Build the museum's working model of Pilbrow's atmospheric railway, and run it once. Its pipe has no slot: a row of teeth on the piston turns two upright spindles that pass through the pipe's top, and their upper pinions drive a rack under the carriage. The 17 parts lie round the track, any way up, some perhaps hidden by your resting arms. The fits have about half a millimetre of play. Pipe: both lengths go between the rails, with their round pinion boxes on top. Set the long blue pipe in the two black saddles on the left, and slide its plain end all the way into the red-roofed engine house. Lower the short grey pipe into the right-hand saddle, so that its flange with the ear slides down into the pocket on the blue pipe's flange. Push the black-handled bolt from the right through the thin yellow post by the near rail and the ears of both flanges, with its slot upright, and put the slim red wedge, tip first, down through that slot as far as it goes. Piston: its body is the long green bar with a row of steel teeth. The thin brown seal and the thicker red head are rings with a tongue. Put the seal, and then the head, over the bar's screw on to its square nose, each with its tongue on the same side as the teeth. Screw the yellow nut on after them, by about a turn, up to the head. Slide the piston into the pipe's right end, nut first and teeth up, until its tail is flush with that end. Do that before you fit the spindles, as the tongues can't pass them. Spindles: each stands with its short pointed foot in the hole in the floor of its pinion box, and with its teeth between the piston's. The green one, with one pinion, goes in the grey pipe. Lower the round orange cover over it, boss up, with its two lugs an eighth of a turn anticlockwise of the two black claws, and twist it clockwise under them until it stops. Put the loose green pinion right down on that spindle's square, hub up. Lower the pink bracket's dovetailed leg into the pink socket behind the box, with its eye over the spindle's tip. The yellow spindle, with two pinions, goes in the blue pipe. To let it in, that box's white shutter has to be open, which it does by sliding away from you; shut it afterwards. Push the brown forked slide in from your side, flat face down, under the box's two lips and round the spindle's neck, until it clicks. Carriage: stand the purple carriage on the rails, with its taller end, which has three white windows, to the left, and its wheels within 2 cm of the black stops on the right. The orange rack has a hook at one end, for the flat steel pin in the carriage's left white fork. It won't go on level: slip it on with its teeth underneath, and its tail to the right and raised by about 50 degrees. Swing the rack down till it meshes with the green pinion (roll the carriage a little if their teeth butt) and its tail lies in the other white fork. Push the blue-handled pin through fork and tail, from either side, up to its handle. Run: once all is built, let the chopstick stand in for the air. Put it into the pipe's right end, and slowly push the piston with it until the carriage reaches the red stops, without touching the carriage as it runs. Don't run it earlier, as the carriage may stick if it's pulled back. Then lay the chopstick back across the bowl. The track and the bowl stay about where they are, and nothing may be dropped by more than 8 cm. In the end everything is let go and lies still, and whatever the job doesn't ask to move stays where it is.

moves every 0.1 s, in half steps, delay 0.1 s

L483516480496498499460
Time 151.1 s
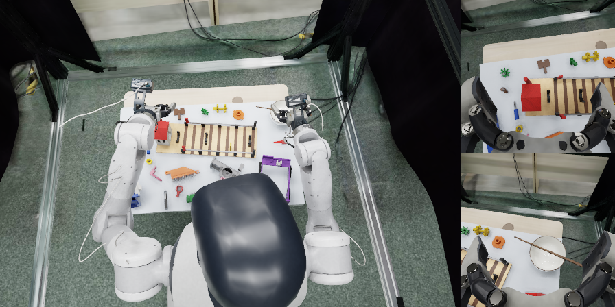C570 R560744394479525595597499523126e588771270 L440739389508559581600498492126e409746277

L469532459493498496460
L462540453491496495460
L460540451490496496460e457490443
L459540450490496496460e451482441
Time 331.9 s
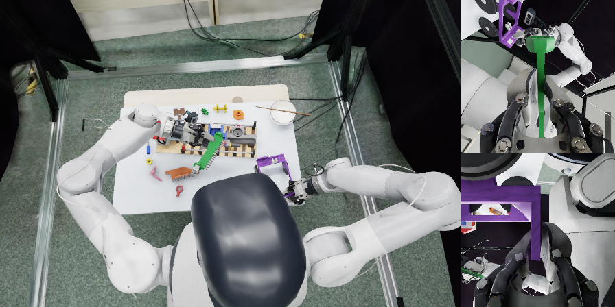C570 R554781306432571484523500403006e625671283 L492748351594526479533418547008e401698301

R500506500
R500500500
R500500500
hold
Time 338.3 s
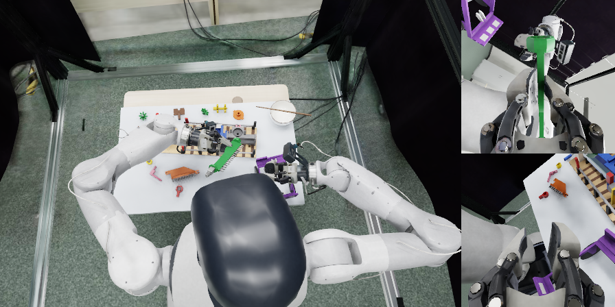C570 R534753324404526509521549585027e640705262 L508748346597508477520421558008e407707304

R485486511536496505500
R485486508536496505500
R485484511537496506500
R485486511539496505500e492562482
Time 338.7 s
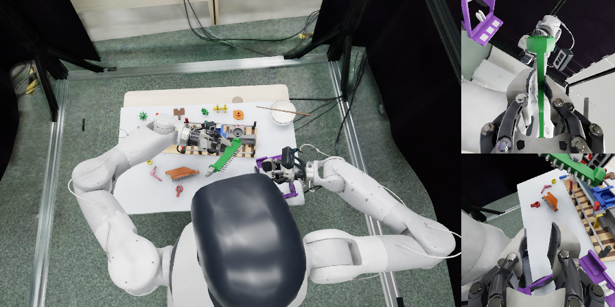C570 R531751326403520512517525595027e640713260 L508748346597507477520421558008e407707304

R487484512539498505500e488566481
R488484513537500506500
R487486512539500505500
R485486511539500505500
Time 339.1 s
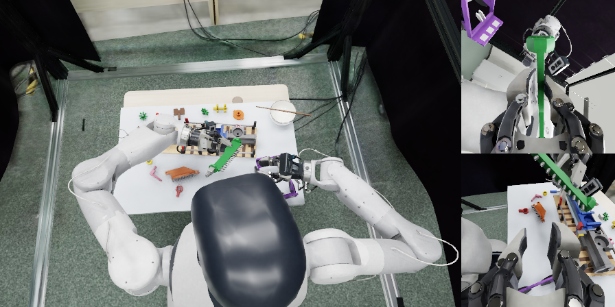C570 R528749328402514515514497599027e637725257 L508748346597507477520421558008e407707304

R487484512539500505500
R487484512537502503500e487532497
R488484513537502503500e489524501
R485486508537502503500
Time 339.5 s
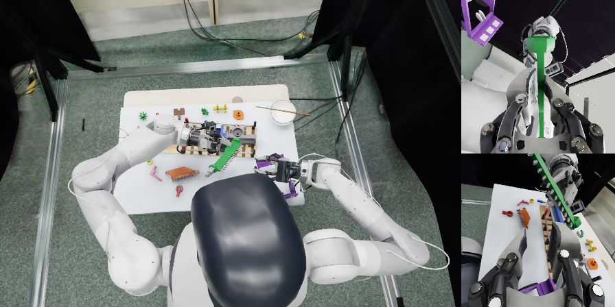C570 R525746330402508518514469594027e634734255 L508748346597508477520421558008e407707304

R485488511537504503500
R485488511538502502500
R485486511538502502500
R487488512537506503500
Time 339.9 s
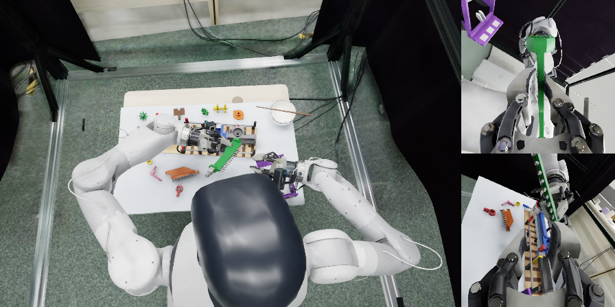C570 R522744332402502520516444581027e631740255 L508748346597508477520421558008e407707304

R485490511537506503500
R482490511536504502500
R481488512534506501500
R489492509518504500500
